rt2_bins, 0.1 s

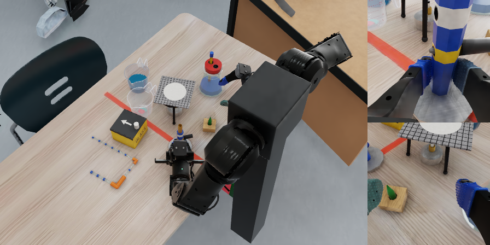R 239 -209 128, 70 57 -43, 65 -76 3, 77. L 263 -8 37, 61 -77 -19, -78 -62 0, 23. Camera -186 544 1206, 35 -44 -83, -78 -63 1

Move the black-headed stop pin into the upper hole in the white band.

0 125 139 125 126 130 133 38 128 128 128 127 128 128 255
